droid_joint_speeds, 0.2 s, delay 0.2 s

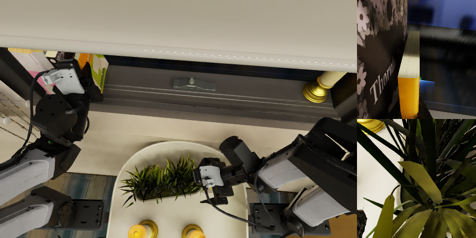R joints 46 100 12 27 -38 -44, 92 -70 -41, -16 70 -70, 98 20 -3, 93. L joints -20 65 16 48 -21 -4, 348 249 216, 100 2 -1, 2 -100 8, 11. Camera -22 -2 708, 42 1 -91, 2 -100 0

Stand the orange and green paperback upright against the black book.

[0.15, 0.33, 0.10, 0.32, 0.10, 0.13, 0.00, -0.08, 0.03, 0.02, -0.02, -0.07, 0.01, 0.76]
